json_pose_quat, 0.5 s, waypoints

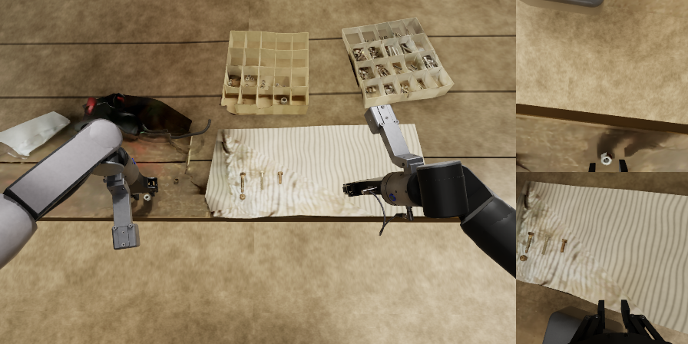R 505 -185 111, 40 28 -87, 24 -95 -20, 20. L 530 276 21, 14 2 -99, -17 99 0, 29. Camera 156 -7 858, 46 2 -89, 1 -100 -2
{"right": {"position": [0.505, -0.185, 0.111], "rotation": [0.124, -0.963, -0.098, -0.219], "gripper": 0.020}, "left": {"position": [0.530, 0.276, 0.021], "rotation": [0.070, -0.083, 0.994, 0.006], "gripper": 0.029}}

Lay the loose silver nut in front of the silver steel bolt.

{"left": {"position": [0.529, 0.276, 0.005], "rotation": [0.072, -0.084, 0.994, 0.006]}}
